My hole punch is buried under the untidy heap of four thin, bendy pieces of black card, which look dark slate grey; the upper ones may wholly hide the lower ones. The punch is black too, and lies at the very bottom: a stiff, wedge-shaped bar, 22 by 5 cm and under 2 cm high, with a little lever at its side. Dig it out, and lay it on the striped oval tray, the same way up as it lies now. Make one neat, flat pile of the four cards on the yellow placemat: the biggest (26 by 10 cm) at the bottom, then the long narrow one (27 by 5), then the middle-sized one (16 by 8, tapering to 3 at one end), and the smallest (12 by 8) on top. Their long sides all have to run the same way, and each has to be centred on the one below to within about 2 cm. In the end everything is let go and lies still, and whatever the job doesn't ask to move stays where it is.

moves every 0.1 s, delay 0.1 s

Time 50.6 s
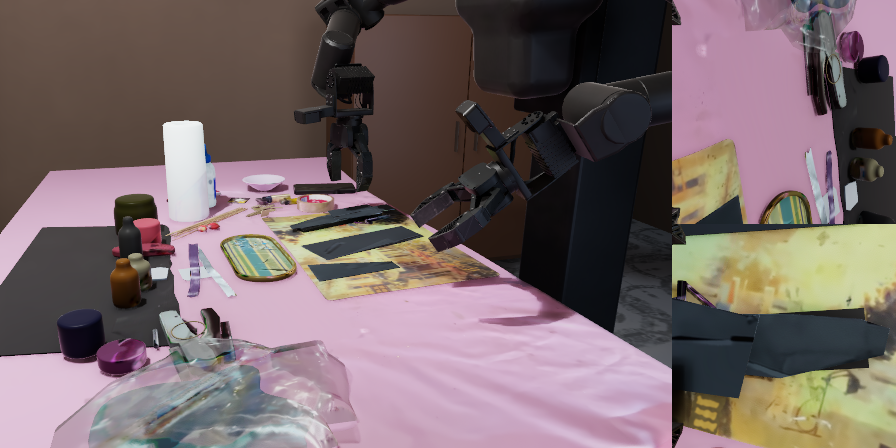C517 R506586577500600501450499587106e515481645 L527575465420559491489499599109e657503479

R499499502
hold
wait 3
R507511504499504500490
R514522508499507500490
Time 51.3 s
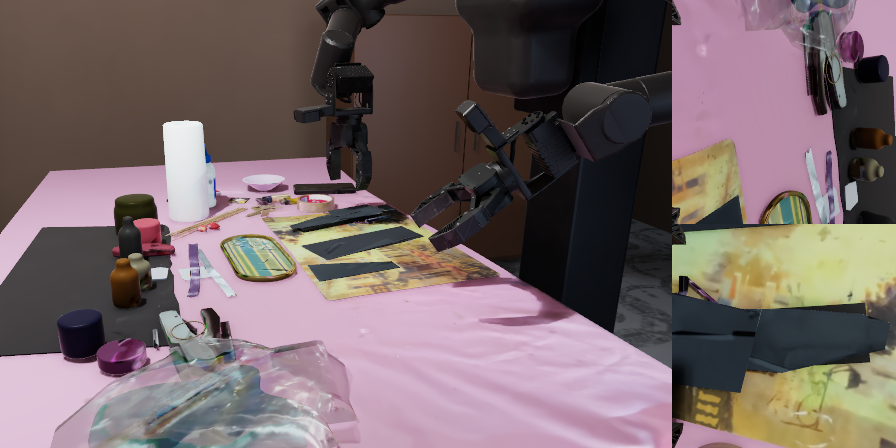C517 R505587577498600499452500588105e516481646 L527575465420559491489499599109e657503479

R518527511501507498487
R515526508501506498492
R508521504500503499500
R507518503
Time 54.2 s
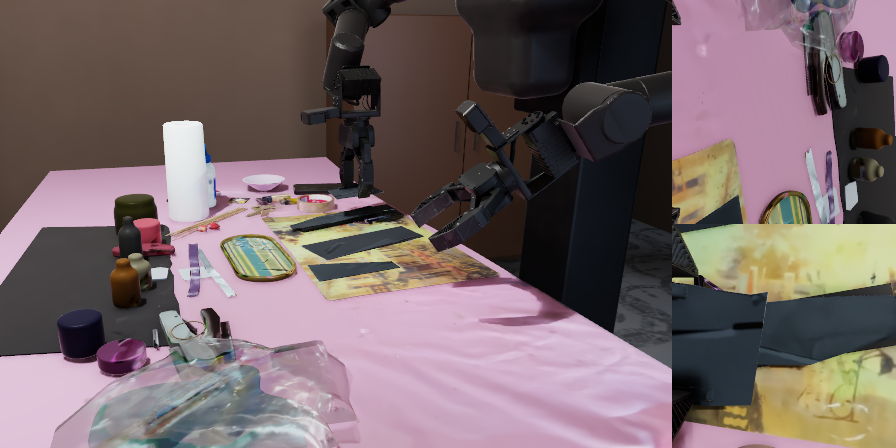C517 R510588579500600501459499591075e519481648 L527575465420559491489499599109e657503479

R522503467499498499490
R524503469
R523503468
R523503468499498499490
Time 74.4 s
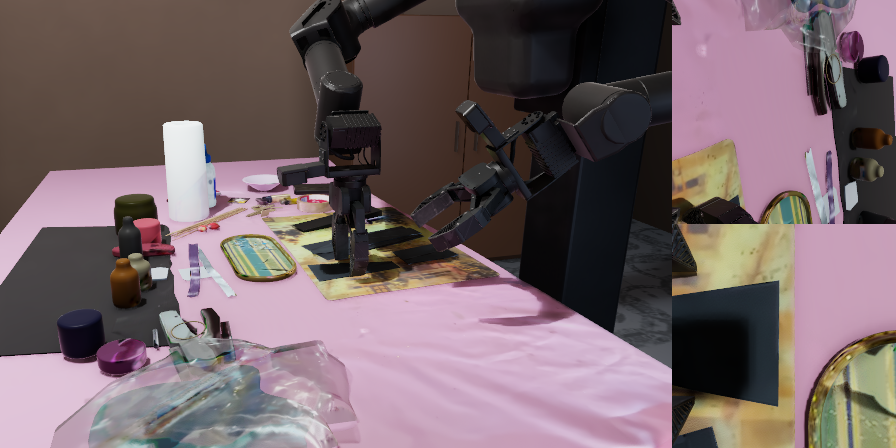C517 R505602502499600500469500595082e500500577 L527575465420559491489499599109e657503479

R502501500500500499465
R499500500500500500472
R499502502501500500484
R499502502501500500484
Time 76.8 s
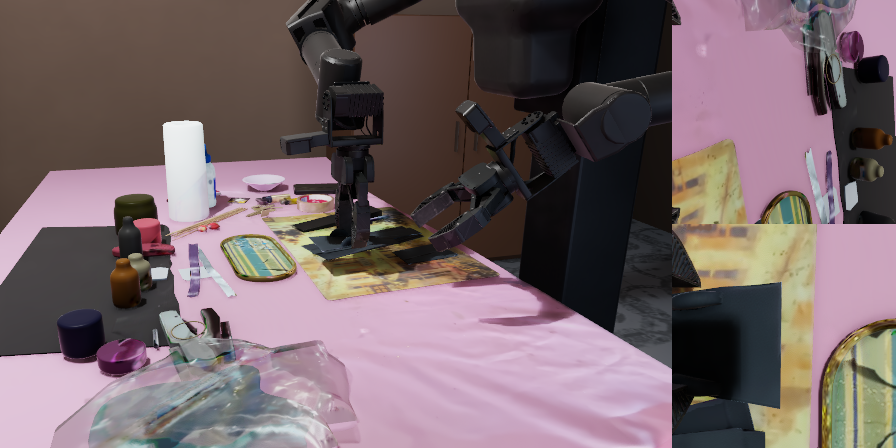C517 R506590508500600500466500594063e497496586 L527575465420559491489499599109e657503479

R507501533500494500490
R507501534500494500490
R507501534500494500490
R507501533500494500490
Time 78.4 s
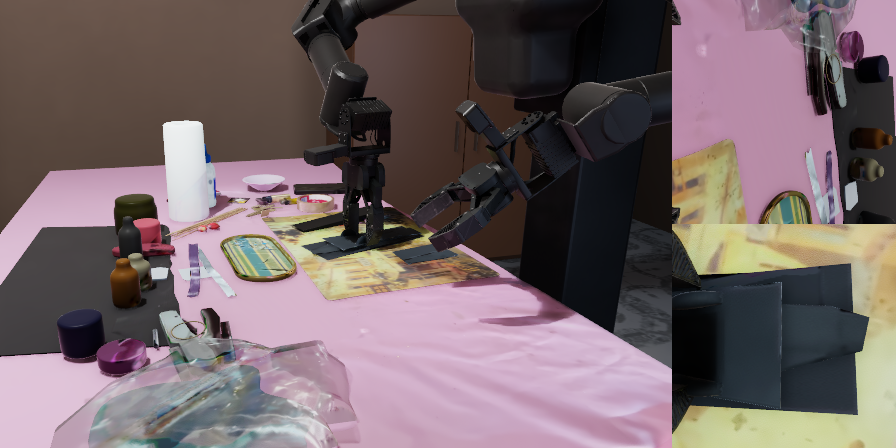C517 R512601539500600500447500585065e498494610 L527575465420559491489499599109e657503479

R503502501500499500515
R503502501500499500507
R503501501
R502501501
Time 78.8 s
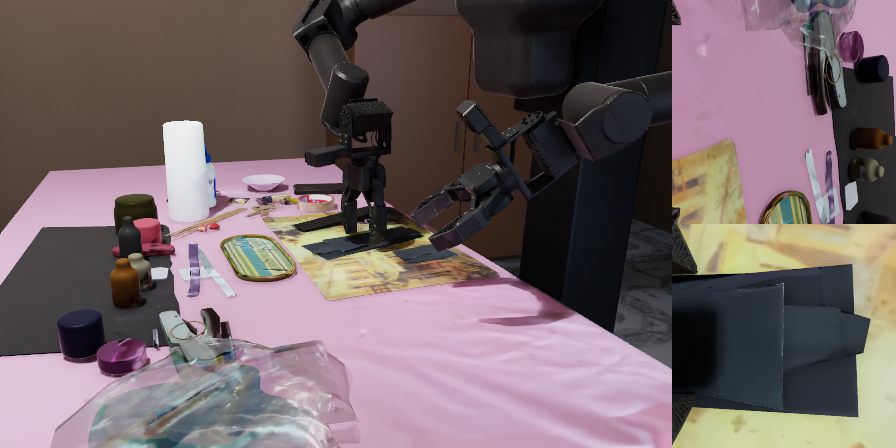C517 R512601539499600500447500585080e498494610 L527575465420559491489499599109e657503479

hold
hold
R501490499
R502481498
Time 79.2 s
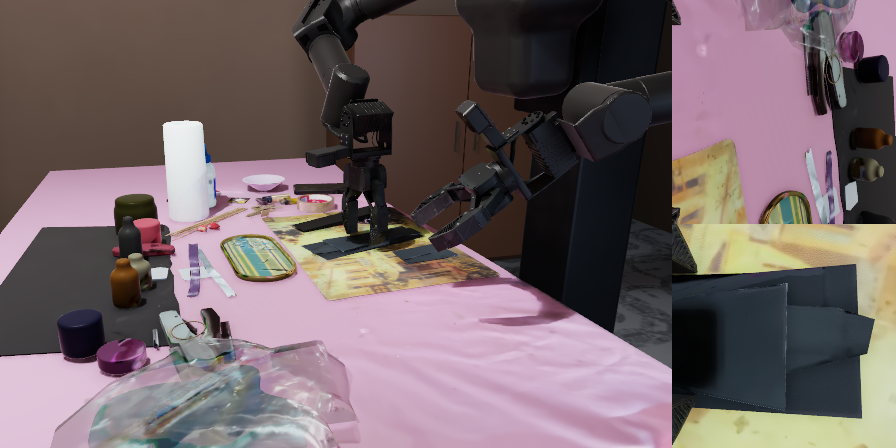C517 R514600539500600501446499584080e498494610 L527575465420559491489499599109e657503479

R507473493499501500528
R512471489499501500528
R509481492499500500522
R501493495499500501509
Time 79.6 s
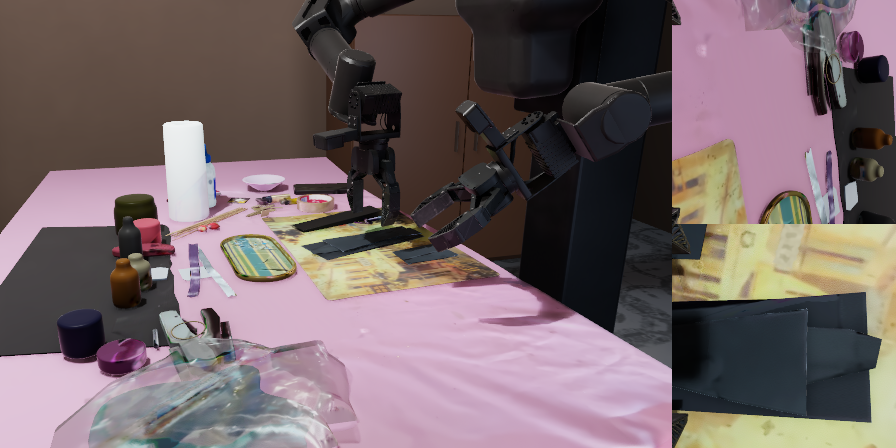C517 R518591537500600500447500585106e498492611 L527575465420559491489499599109e657503479

R498499498
R498499499
hold
hold
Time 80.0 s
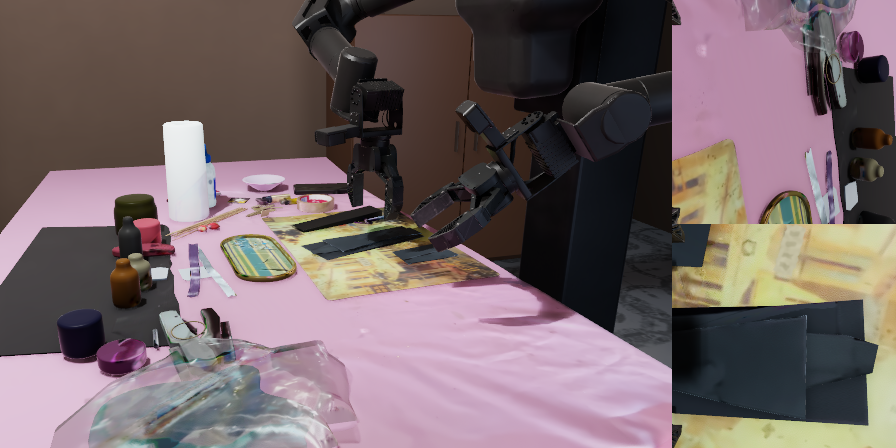C517 R517591537499600500447500585108e498493609 L527575465420559491489499599109e657503479

hold
R512500492
R524501485500501500500
R535502481500501498500
R534503482500502499500
R532503483
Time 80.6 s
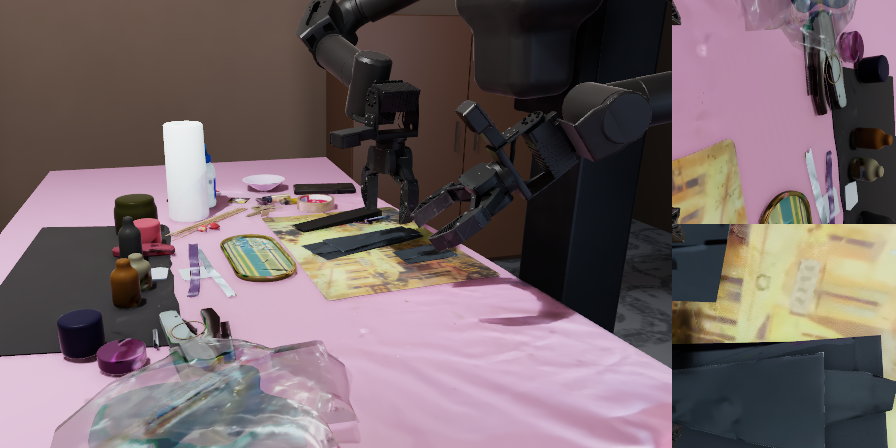C517 R525591531499600500449499586108e499497605 L527575465420559491489499599109e657503479

R529502486500501499500
R523502490e500504480
R514502494e496496485
R509501496
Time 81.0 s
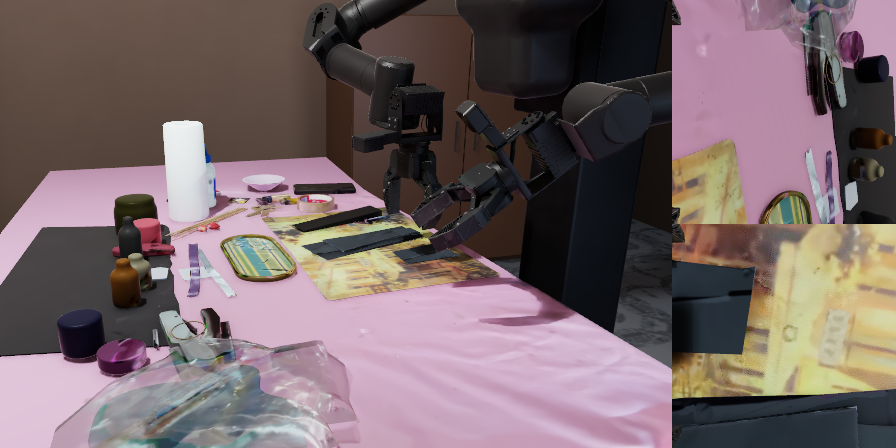C517 R536592525500600500451500587108e500502597 L527575465420559491489499599109e657503479

R509501496
R511502495500501500500
R510502497e498497488
R508502498e496494488
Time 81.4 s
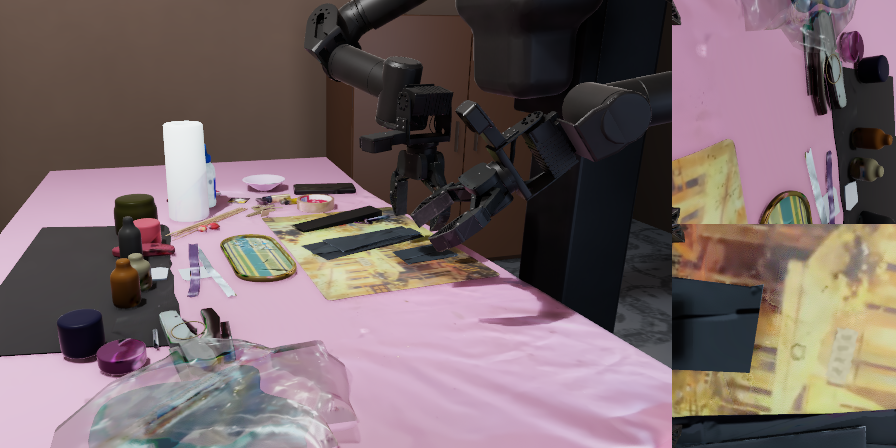C517 R538592523499600500452500588108e500502594 L527575465420559491489499599109e657503479

R505500498
R506501498
R506501498
R506502498e498496490
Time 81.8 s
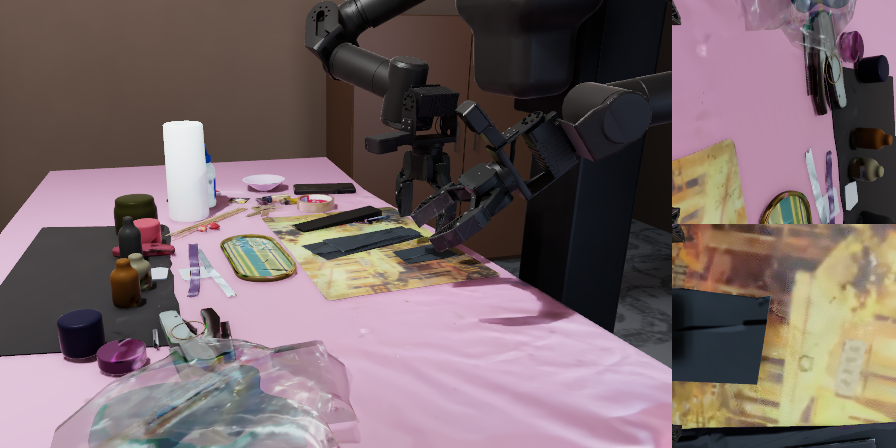C517 R541592522499600500452500588108e499501590 L527575465420559491489499599109e657503479

R503502499e497495492
hold
hold
hold
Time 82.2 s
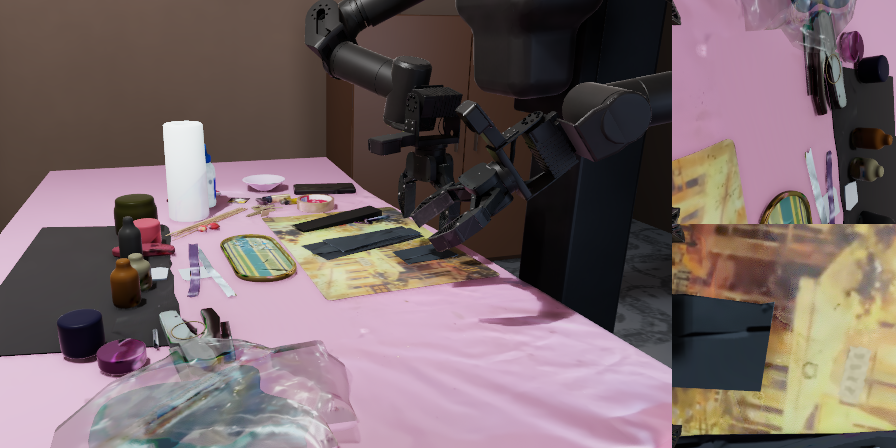C517 R542592522499600500451500587108e499500588 L527575465420559491489499599109e657503479

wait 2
R502510502500501500489
R504519503500501499489
R505522504501500499486
R503520502501500500491
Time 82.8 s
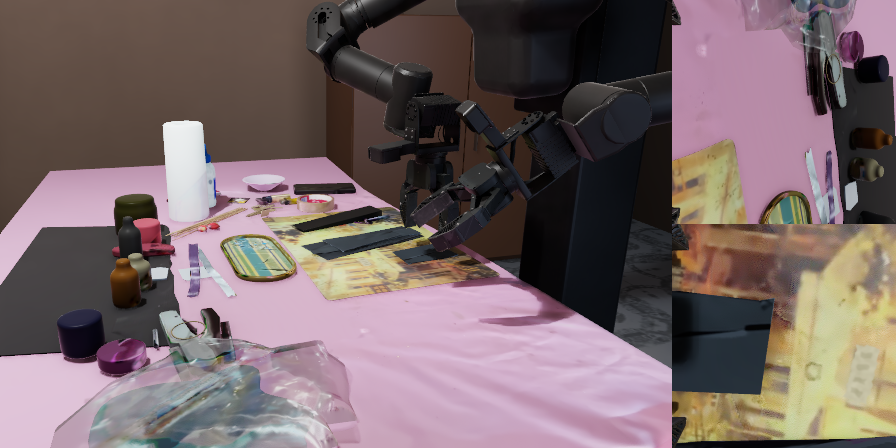C517 R542598522500600500452500588097e500502588 L527575465420559491489499599109e657503479

R502516501500500500495
R502513501
R501508501
R502505501
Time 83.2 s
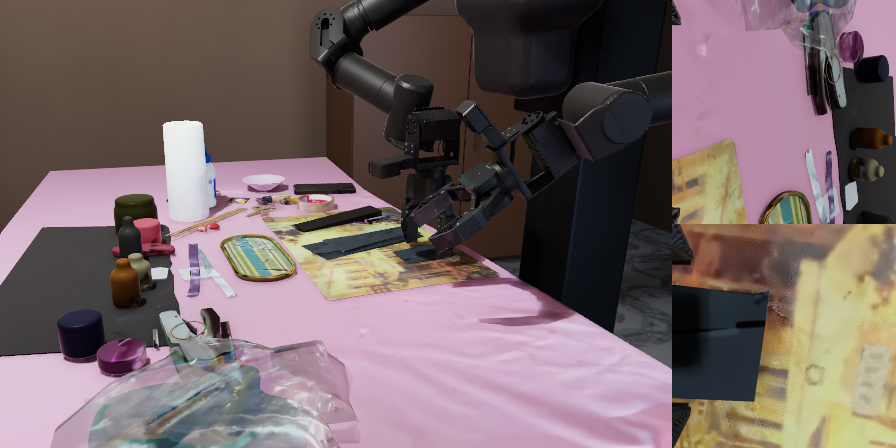C517 R542603522500600500453500588093e501504587 L527575465420559491489499599109e657503479

R502503500500499500466
R502502500500499500466
R501500500500500500472
R499501503501500500484
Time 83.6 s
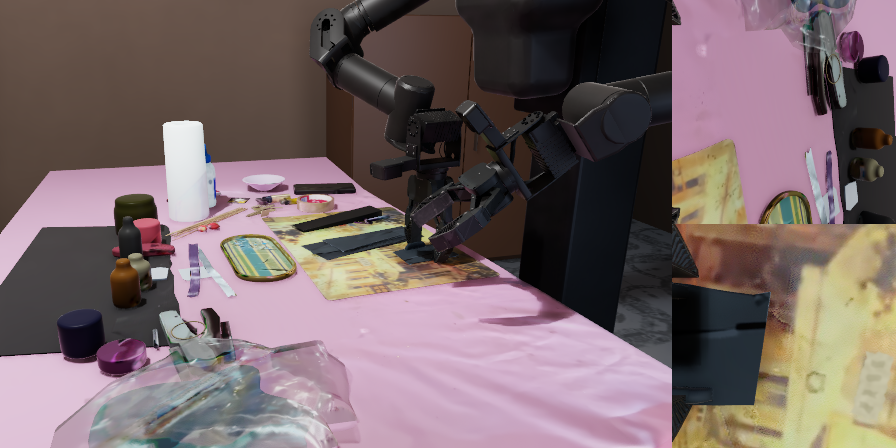C517 R543603522500600500452500588075e502504587 L527575465420559491489499599109e657503479

R500500503501500500484
R500501503501500500484
R500494503
R500487502
R499471500
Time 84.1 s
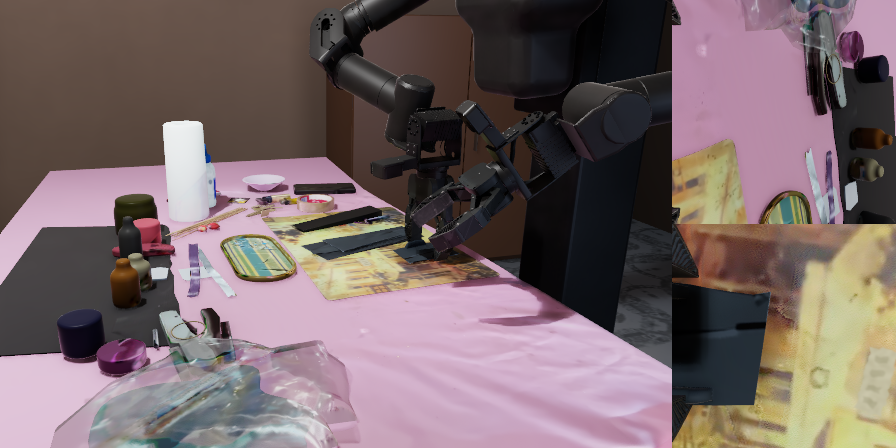C517 R543601523500600501452499588075e501503587 L527575465420559491489499599109e657503479

R498459498
R498472497
R498490497
hold
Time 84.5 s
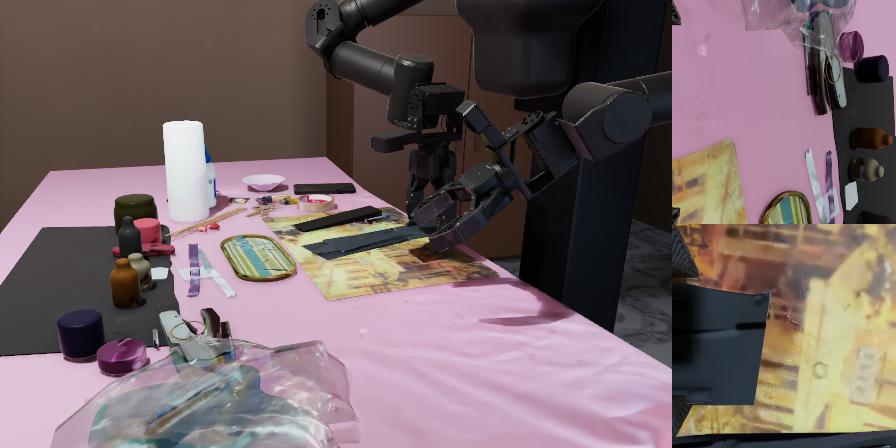C517 R543591522500600501452500588075e498499589 L527575465420559491489499599109e657503479

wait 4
R488499507
R477499515500499500490
R469499518
R470499518500498500490
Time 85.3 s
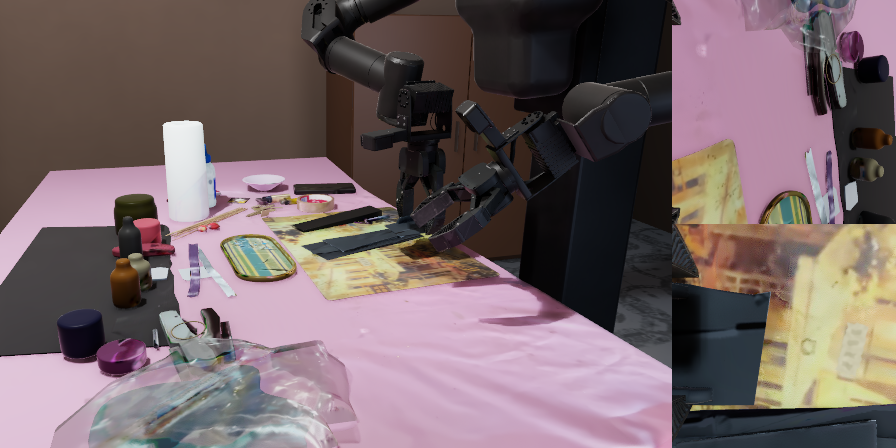C517 R537590526500600500451500587075e497497593 L527575465420559491489499599109e657503479

R471500518
R470500519500498501490
R470501519
R470502519500499500490
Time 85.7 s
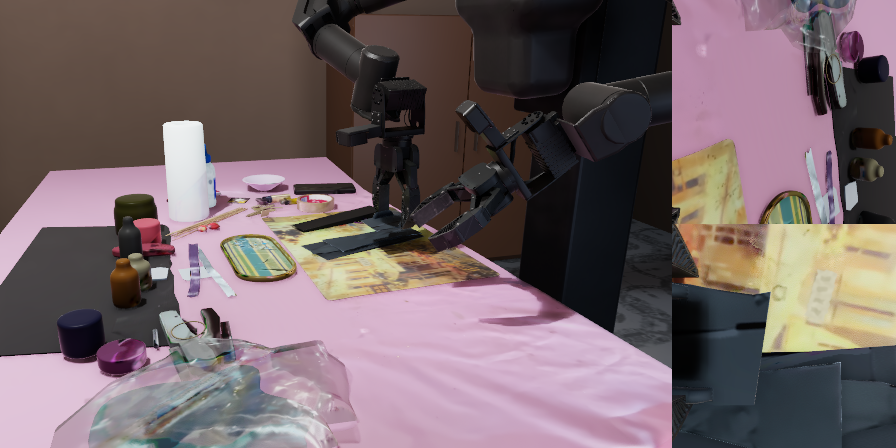C517 R525590534500600500448500586075e494489603 L527575465420559491489499599109e657503479

R473508517500499500490
R476514516
R485518511501499501490
R492520507
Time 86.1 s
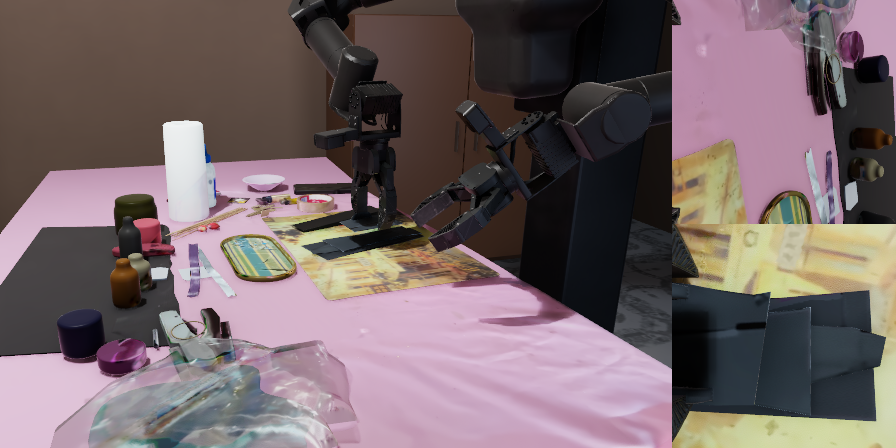C517 R515594539500600500448500585075e494486608 L527575465420559491489499599109e657503479

R500519503
R503517503
R503512502
R502508502
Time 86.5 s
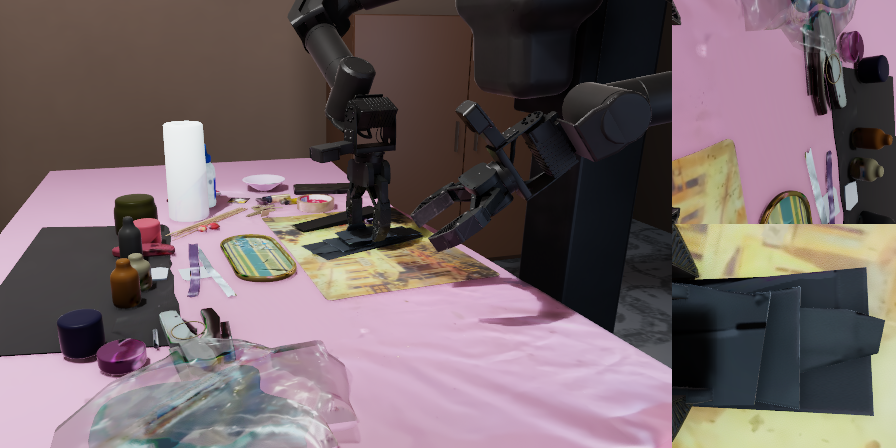C517 R515600540499600500448500585075e495488607 L527575465420559491489499599109e657503479

R502504501500499499518
R502503501500499499518
R502502501500500500515
R502501501500500500507
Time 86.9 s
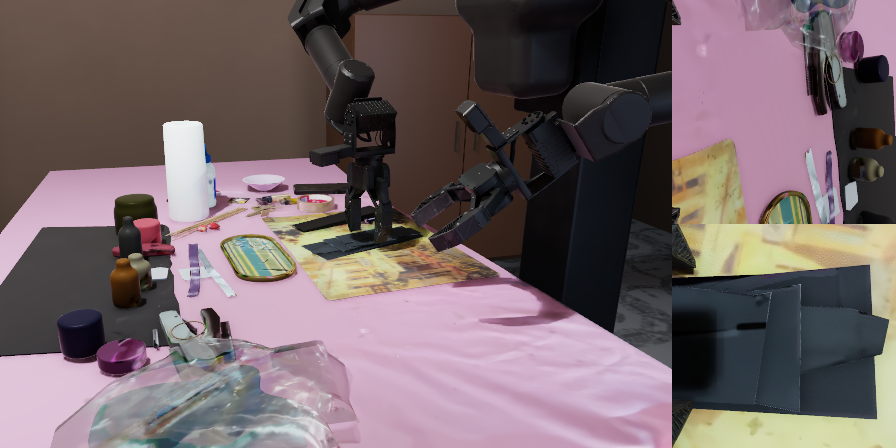C517 R515601540500600499447500585090e495488606 L527575465420559491489499599109e657503479

R502501501
R502502502
R501502501
hold
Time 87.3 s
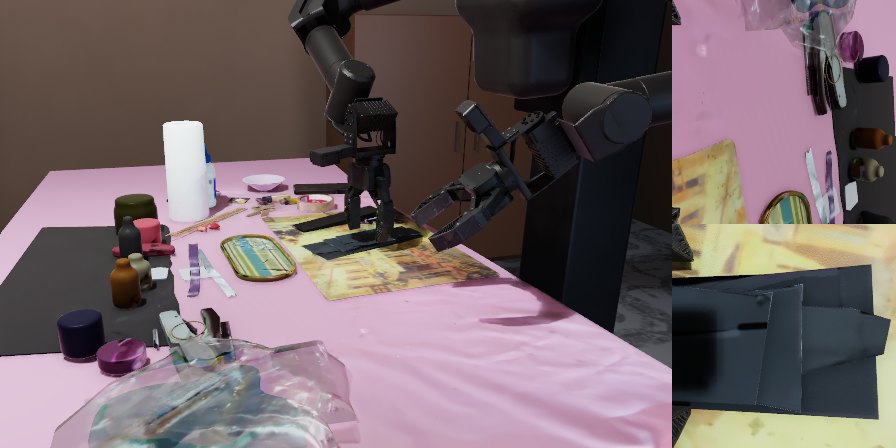C517 R515601540500600500447500585092e495488607 L527575465420559491489499599109e657503479

R500491501
R500481503
R496473510500500500516
R492470515500500500516
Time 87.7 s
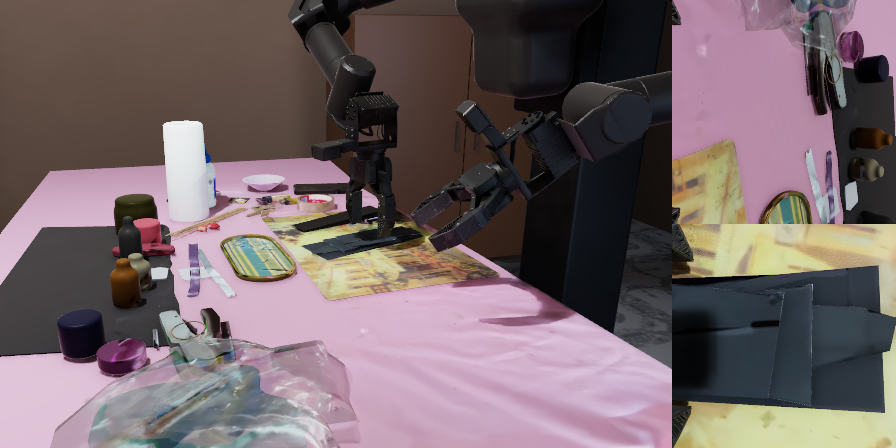C517 R516595542501600500447500585094e495486610 L527575465420559491489499599109e657503479

R493481510500500501513
R495493501499500501506e502499508
R499498498e502503503
hold
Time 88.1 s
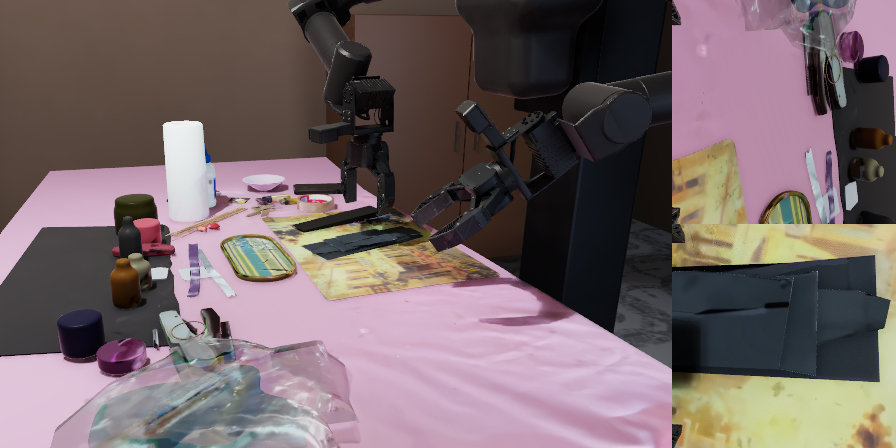C517 R514591545500600500447500584108e495482614 L527575465420559491489499599109e657503479

hold
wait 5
R495499512
R489497524
R485496531501499500500
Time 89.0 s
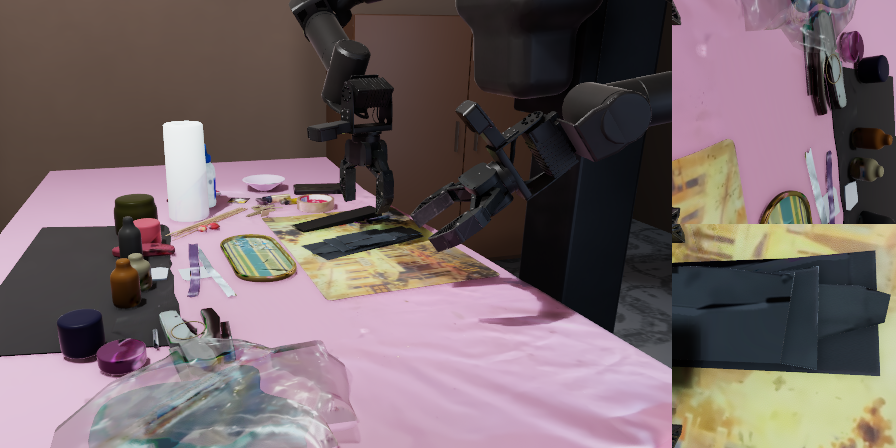C517 R512590549500600499447501585108e496481618 L527575465420559491489499599109e657503479

R486495530
R486495529
R486496530500499501500
R491498518e509496518
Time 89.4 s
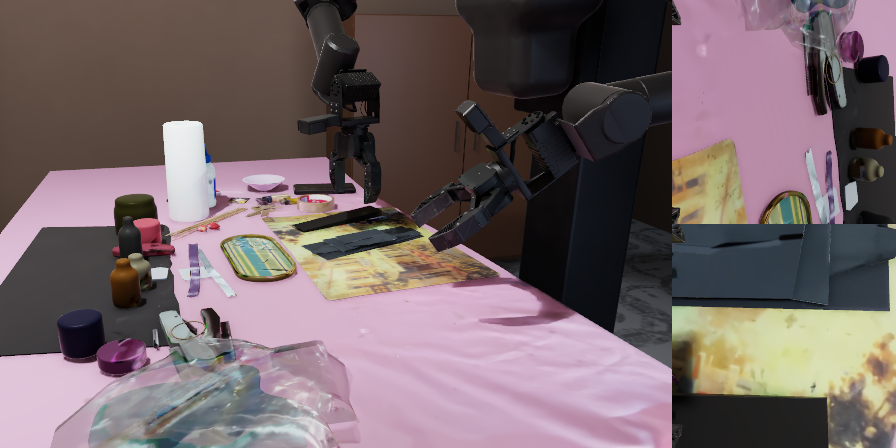C517 R507588561500600500445500583108e499476628 L527575465420559491489499599109e657503479

R493498516e509498515
R492497516
R491497518
R493498510
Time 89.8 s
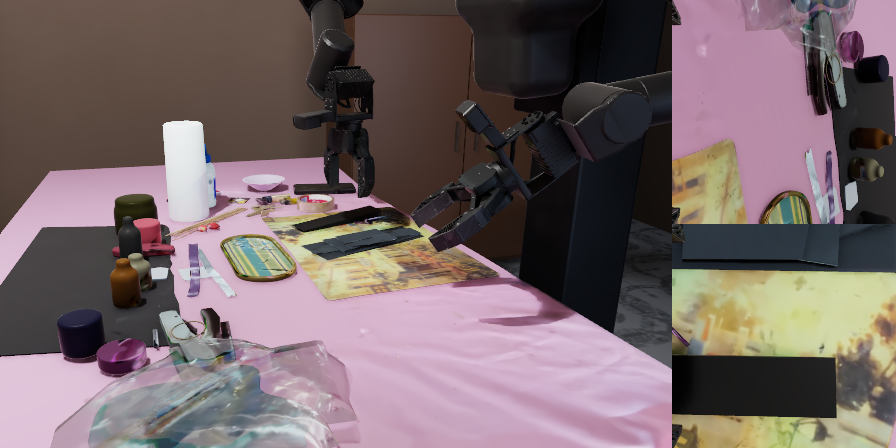C517 R504587567500600500445500583108e503474634 L527575465420559491489499599109e657503479

R495499510
R496499510
R495500510500499500500
R496500508
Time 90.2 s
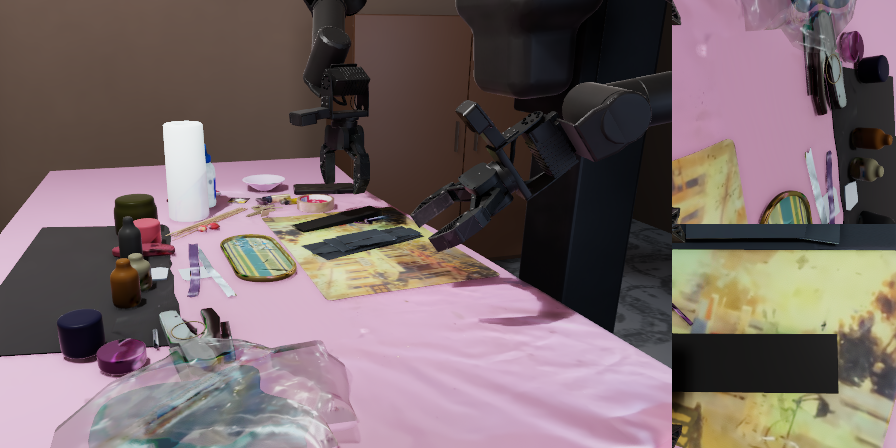C517 R503587570500600500444500583108e505473636 L527575465420559491489499599109e657503479

R496499507
R497499507
R497500507
R497500507
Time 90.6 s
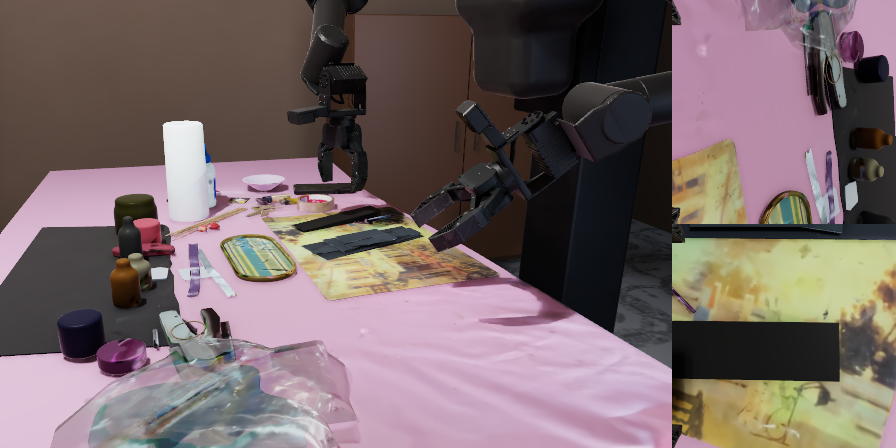C517 R502586573500600500444500583108e506472638 L527575465420559491489499599109e657503479

R498500505
R499500503
hold
hold
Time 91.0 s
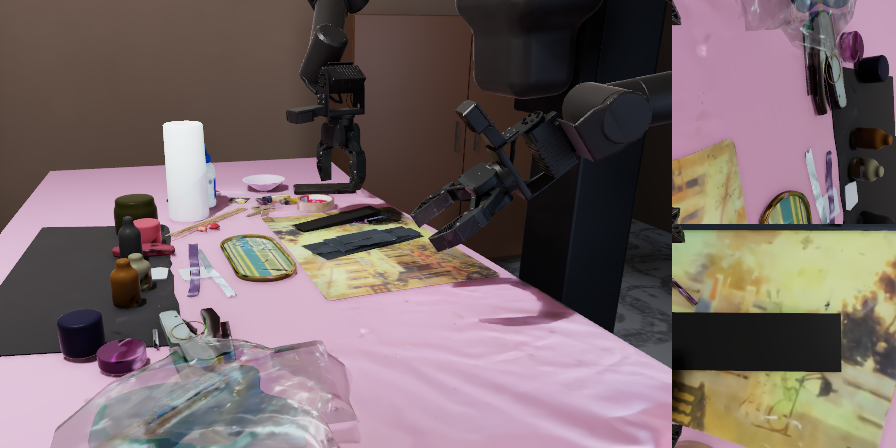C517 R501586574500600500444500583108e506471639 L527575465420559491489499599109e657503479

hold
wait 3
R499513499500500500474
R497526499500500500474
R501529500501500499468
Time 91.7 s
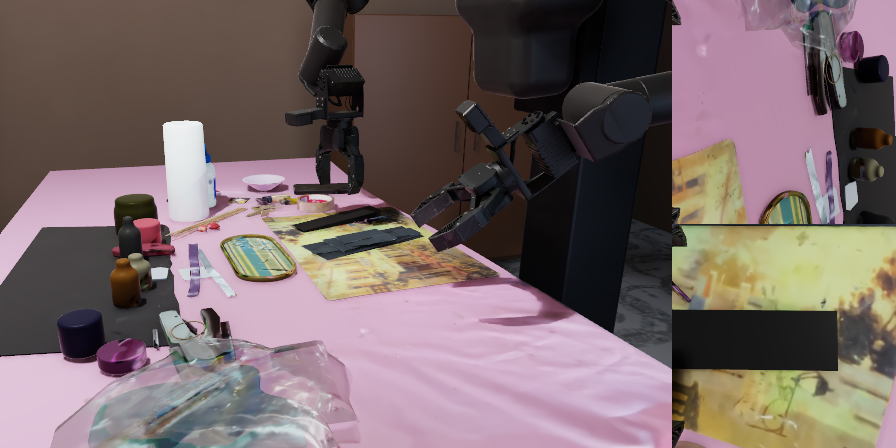C517 R500591574499600499444500583092e505473638 L527575465420559491489499599109e657503479

R502526500501500499479
R502520499500500500490
R502517500
R503512501
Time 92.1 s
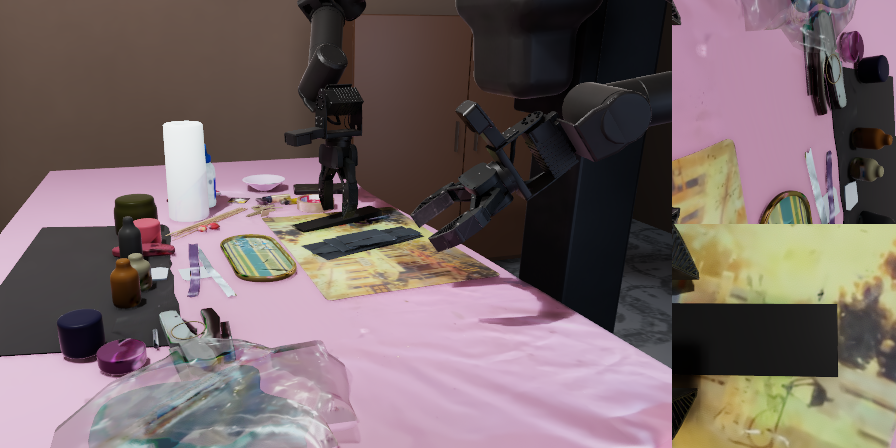C517 R500599574499600500444500583073e504477634 L527575465420559491489499599109e657503479

R502508500
R501503499500500499460
R501501499500500499460
R501500499500500500468
